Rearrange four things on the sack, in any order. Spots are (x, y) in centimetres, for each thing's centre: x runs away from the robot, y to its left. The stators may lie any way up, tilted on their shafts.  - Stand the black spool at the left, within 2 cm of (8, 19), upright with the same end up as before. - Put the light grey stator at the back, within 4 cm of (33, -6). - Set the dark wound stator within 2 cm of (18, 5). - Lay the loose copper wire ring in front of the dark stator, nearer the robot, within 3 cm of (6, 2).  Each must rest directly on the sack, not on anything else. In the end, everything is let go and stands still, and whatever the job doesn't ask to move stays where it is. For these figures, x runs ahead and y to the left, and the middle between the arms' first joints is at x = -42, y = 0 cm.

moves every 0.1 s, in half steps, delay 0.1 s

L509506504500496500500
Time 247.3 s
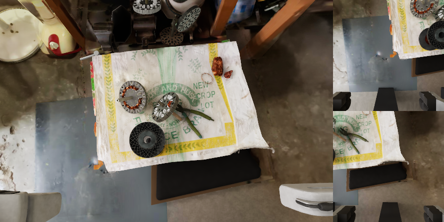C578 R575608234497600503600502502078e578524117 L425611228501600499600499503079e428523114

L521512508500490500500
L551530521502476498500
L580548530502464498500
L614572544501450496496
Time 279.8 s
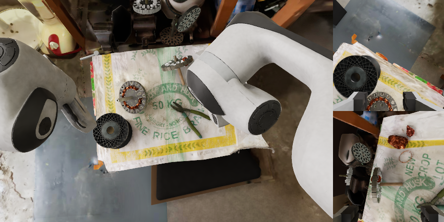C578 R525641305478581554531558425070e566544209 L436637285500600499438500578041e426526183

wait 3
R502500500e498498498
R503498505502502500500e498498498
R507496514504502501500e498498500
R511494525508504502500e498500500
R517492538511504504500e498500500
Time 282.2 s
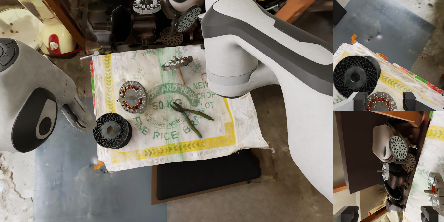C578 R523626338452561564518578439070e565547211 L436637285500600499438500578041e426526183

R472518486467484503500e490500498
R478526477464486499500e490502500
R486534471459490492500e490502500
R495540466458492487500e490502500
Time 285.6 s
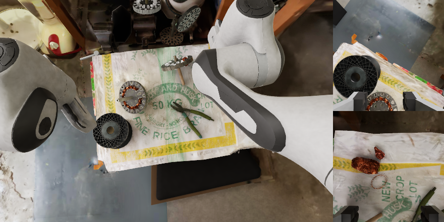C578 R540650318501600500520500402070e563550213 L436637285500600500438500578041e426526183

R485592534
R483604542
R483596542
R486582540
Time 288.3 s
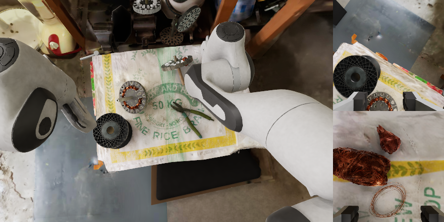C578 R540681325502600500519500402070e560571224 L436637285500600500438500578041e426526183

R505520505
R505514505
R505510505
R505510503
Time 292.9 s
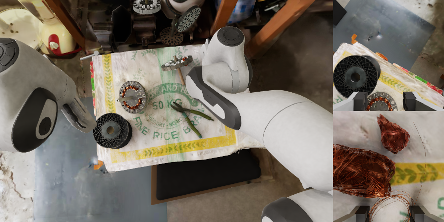C578 R540686326500600501520501402045e561574225 L436637285500600499438500578041e426526183

R494388411
R486366387
R465374362496496499500
R448392346496492497500
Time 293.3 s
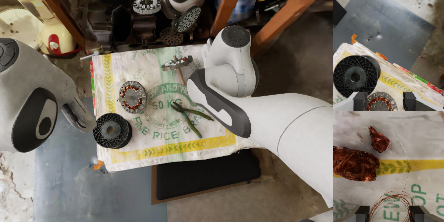C578 R539675319499600501521502402045e562562220 L436637285500600499438500578041e426526183

R426432342498482498500
R411466345499474496500
R403498354501472496500
R402516368501472496500
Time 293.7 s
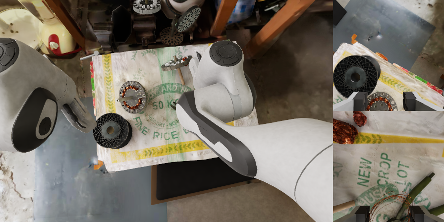C578 R527666300498600500532501405045e559547210 L436637285500600499438500578041e426526183

R402524378501474496500
R405526385501474496500
R406522391501476496500
R405522395503476496500
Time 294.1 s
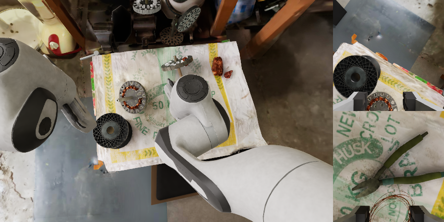C578 R509672283498600500548500412045e553545206 L436637285500600499438500578041e426526183

R419522408503480496500
R430526421503484496500
R457534448501492496500
R481544472
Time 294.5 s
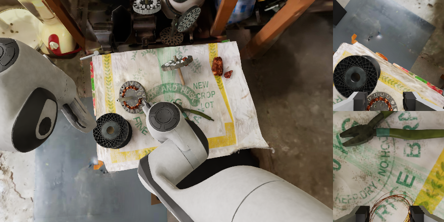C578 R495677269498600500560501420045e547545203 L436637285500600499438500578041e426526183

R498542489
R504536499503506496500
R505526503503506496500
R503516507503506496500
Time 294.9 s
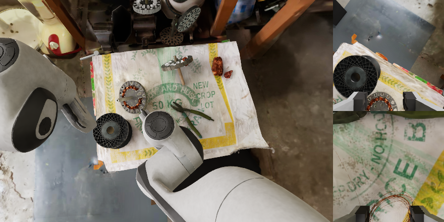C578 R494683266498600499562500421045e545548205 L436637285500600499438500578041e426526183

R502508509503506496500
R502502509503506496500
R502500509503506496500
R502498509503506496500
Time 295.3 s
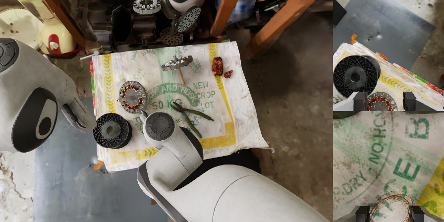C578 R494685266498600499562500421045e545549206 L436637285500600499438500578041e426526183

R503498507503506496500
R503498507503506496500
R503500505503506496500
hold
hold
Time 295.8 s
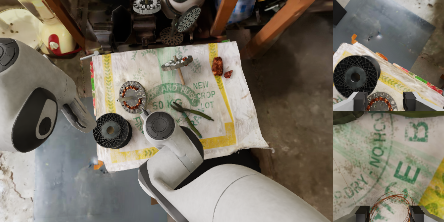C578 R494684267499600500560501420045e545549205 L436637285500600499438500578041e426526183

hold
hold
hold
hold
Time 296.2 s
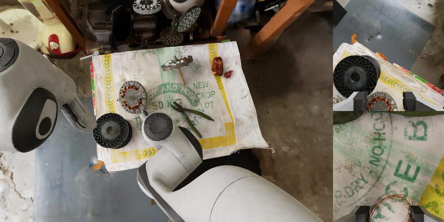C578 R494684267500600501559501420045e544549205 L436637285500600499438500578041e426526183

hold
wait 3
R500500500500500500519
R500500500500500500519
R500500500500500500511
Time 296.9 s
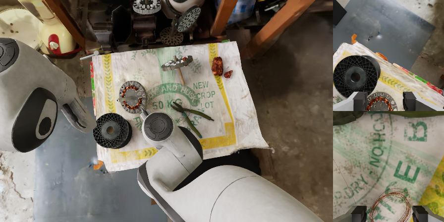C578 R494684267500600501559501419059e544549205 L436637285500600499438500578041e426526183

hold
hold
hold
hold
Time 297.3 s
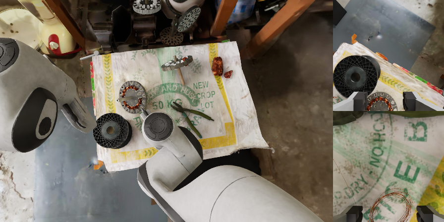C578 R494684267500600501559501420061e544549205 L436637285500600499438500578041e426526183

hold
R500486500
R500472500
R504430501
R508388500
R540352506498496500500 L509504504
R571330510496492499500 L516510509498500502500
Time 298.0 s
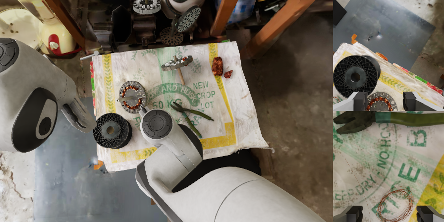C578 R493678269500600502559502419061e546546203 L436637285500600499438500578041e426526183

R619348518496482501500 L540526522495500505500
R651374520494474501500 L560542535492500509500
R669404520493470503500 L587560554489498512500
R669422520493470505500 L600574569486498518500
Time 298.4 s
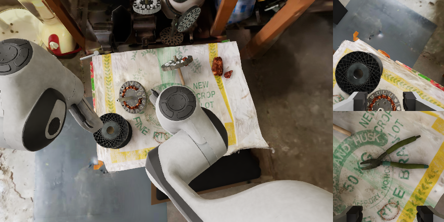C578 R509657277502600504566501424061e556535196 L441639286499600499438501579041e428528186

R662428519493470507500 L599578575486498520500
R655428519493470507500 L589576575486498520500
R651426520493470507500 L568564569488498518500
R649424522493470507500 L551550561491498516500
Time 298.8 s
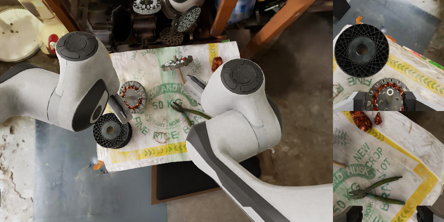C578 R535647286503600503576500435061e566530192 L457649293493600493438502579041e433536197

R638426522494472507500 L528534551493498513500
R626430524494474507500 L516522540496498511500
R600440520494478507500 L504510529496498511500
R579450514494480507500 L496504522498498510500
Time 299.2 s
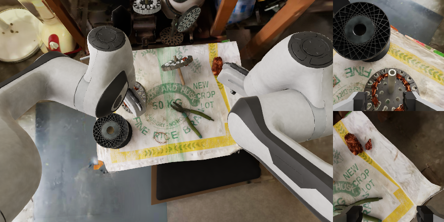C578 R559638292503600502583499445061e573528189 L464655298491599490439502579041e437543204

R548462506494484509500 L494502517498496510500
R529472500496486509500 L493502515498496510500
R510480492496490509500 L493502513498498510500
R498486487496494509500 L495502513498498510500
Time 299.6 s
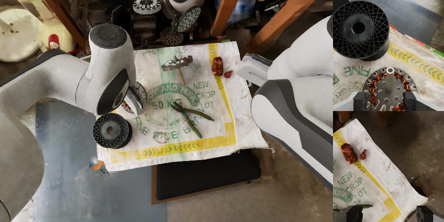C578 R569634295504600502587498450061e576527189 L464655298490599489438502579041e437544205

R493488484496496509500 L497504514498498508500
R491488484496496509500 L500504510
R493488484496496509500 L501504506
R493488484496496509500
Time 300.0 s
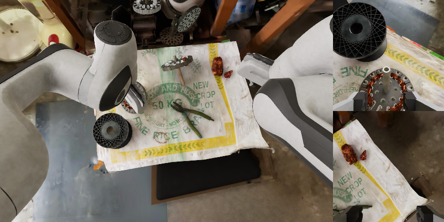C578 R569633296503600502587498451061e576527189 L463655300486598488438501578041e438546206

R495488487496496507500
R496490489497498505500 L498496498
R500494492 L498496498
R499498494 L498496498
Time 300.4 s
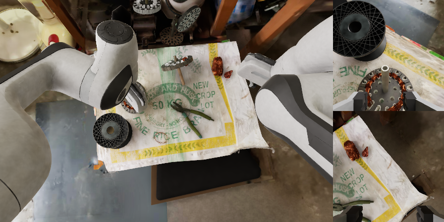C578 R568632294500600500588500452061e576527188 L463656300486598488437500578041e438546207

R499502496 L498496498
R499504496 L498496498
R498504498 L498496498
R498504498 L498496498
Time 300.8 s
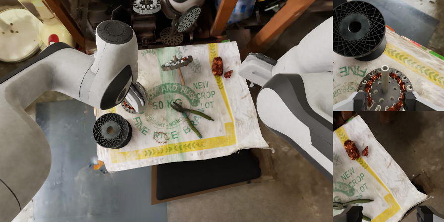C578 R568632294500600500588500452061e576527188 L463656300486598488437500578041e438546207

L498496498
L498496498
L499498496
L499498496
L499500496
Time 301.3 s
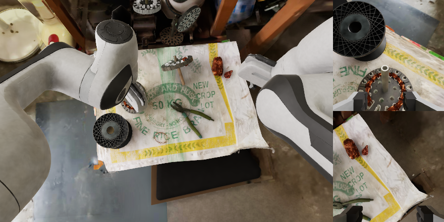C578 R568632294499600499588500452061e576527188 L463655301486598488437500578041e438546207

L499500496
L499500496
L499500496
L499500496
L499500496
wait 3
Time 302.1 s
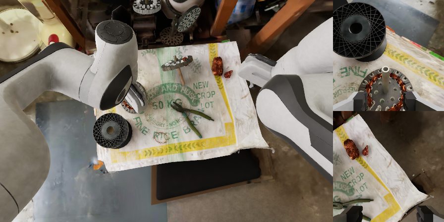C578 R568632294499600500588500452061e576527188 L463655300486598488437500578041e438546207

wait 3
L498514500
L497526495
L493550493
L491570494
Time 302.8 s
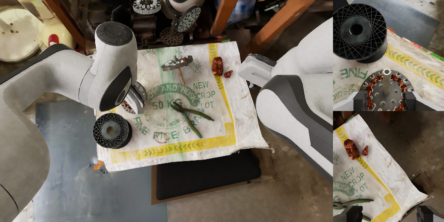C578 R568632294499600500588500452061e576527188 L463656299486598487437501578041e438546207

L493574496
L496572501
L499558506504502499496
L500546510
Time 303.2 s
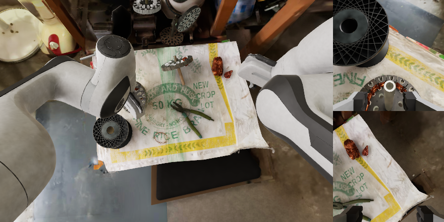C578 R568632294499600500588500452061e576527188 L461665296486598487437501578041e438548208

L502530511504502499485
L504520511502502500491
L504514511502502500495
L506512511502502500506
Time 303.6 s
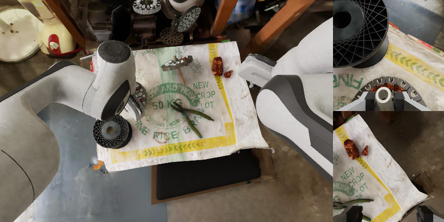C578 R568632294499600500588500452061e576527188 L460668296486598488438501578021e438549209

L506512511
L506512511
L506512511
L506510511502500500477
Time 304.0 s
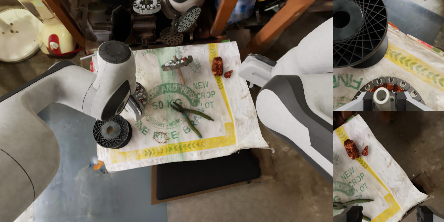C578 R568632294499600500588500452061e576527188 L460668296486598488438501578023e438549209

L504508511502500500477
L504504509502500500488
L507504506500500500488
L507504506500500500488
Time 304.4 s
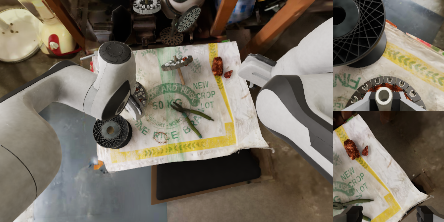C578 R568632294499600500588500452061e576527188 L460669297486598489438500579012e438550210

L507504506
L505504503
L500500500
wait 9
L500492500
L500484500
L502462500
L504440499
L522422494
L535406489
L563408480
L588416471
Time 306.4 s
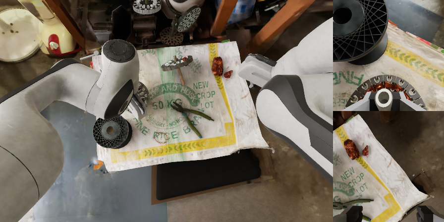C578 R568632294499600500588500452061e576527188 L463667297485598489439500580012e439549209

L595440466
L591460465498494498490
L560480475498494498490
L531496486499494496490
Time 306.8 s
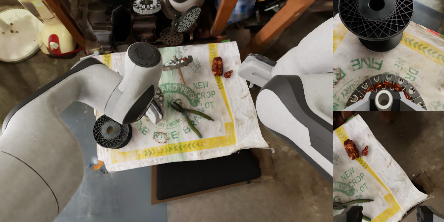C578 R568632294499600500588500452061e576527188 L477664293484598490440499580012e444548207

L507502495499494496490
L497500504499492496490
L496492507501492494490
L500490508503494495490
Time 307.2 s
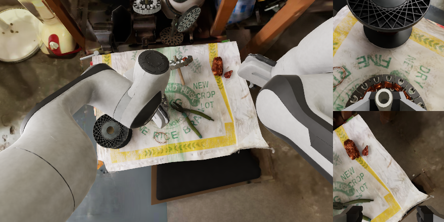C578 R568632294499600500588500452061e576527188 L480668291484598488440500580012e446550208

L500496508501494494490
L498502508501494494490
L499506506501494494490
L499510506501494494490
L499510506501494494490
L499510506501494494490
L499510506501494496490
L499510506501494496490
L499510506501494496490
L499510506501494496490
L499510506501494496490
L499510506501494496490
L499510506501494496530
L499510506501494496530
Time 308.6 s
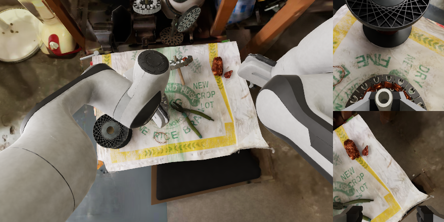C578 R568632294499600500588500452061e576527188 L480668291484598489440499580013e446550208

L499508506501494496527
L500504500499494496506
L500496498
L501490496
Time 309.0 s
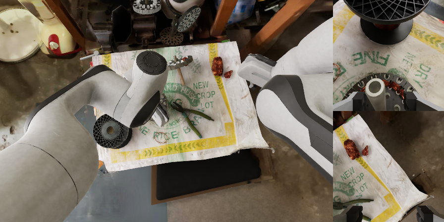C578 R568632294499600500588500452061e576527188 L480671292486598489438500579043e446552209

L499488496
L499478496
L501466496
L499434496
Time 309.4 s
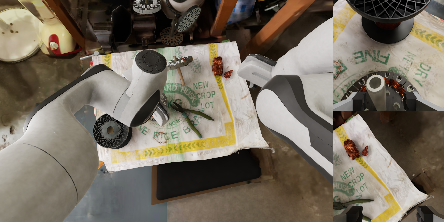C578 R568632294499600500588500452061e576527188 L480670293487599489438500578043e446551209

L497408495
L474394478498510500500
L450390463499518496500
L409406437500528492505
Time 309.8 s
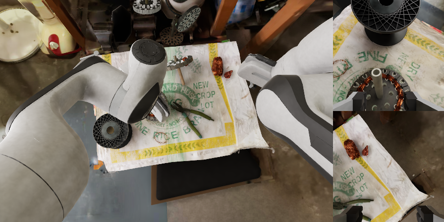C578 R568632294499600500588500452061e576527188 L480659295487599491438499578043e444546205

L375420411500534490505
L356432395502536490508
L351436388502538488507
L356436383504538489509
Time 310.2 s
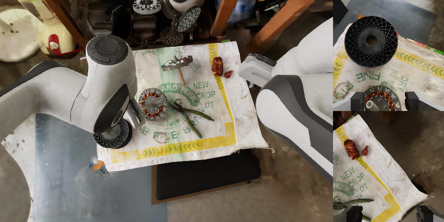C578 R568632294499600500588500452061e576527188 L463647288490599493449501586047e437534194

L362436384507540487506
L377442393506536489507
L388448400506534491505
L409458414506528493506
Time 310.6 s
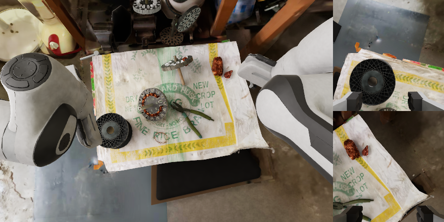C578 R568632294499600500588500452061e576527188 L442638277496600497463502593054e430524179

L427466428506526493500
L450478443505520495500
L466486454503516496500
L482496466502512498500
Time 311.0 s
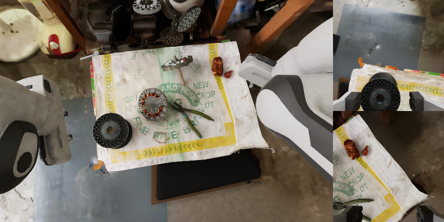C578 R568632294499600500588500452061e576527188 L430632269499600499472501596056e427520168

L493500474500510498500
L499504477500508500500
L498504479500508500500
L498504479500508500500
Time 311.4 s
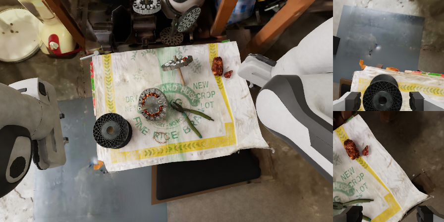C578 R568632294499600500588500452061e576527188 L429632268500600499474501596056e427520166

L498502481500508500500
L499502484502506500500
L498498487
L500498492
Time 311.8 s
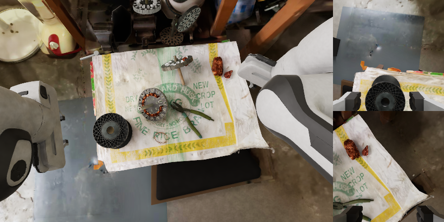C578 R568632294499600500588500452061e576527188 L429632266500600499476501597056e427519165

L499498496
hold
hold
L501502504
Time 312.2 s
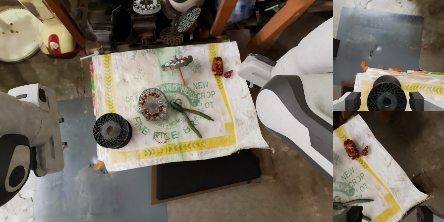C578 R568632294499600500588500452061e576527188 L429632265499600500477500597056e427519163

L501502504
L501502504
L501502504
L501502504
L501502504
L501502504
L501502504
L501502504
L501502504
L501502504
L501502504
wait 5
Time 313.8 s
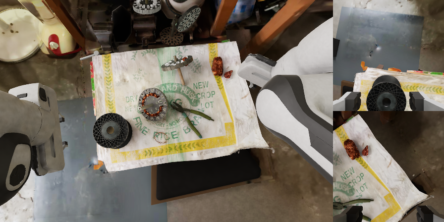C578 R568632294499600500588500452061e576527188 L429632265500600500477500597056e427519164

hold
hold
hold
hold
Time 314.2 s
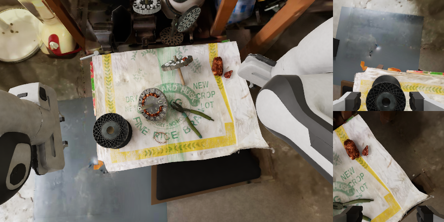C578 R568632294499600500588500452061e576527188 L429632265500600500477500597056e427519164

hold
hold
hold
hold
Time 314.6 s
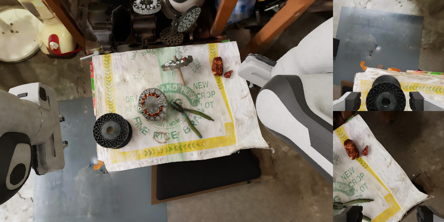C578 R568632294499600500588500452061e576527188 L429632265500600500477500597056e427519164

done
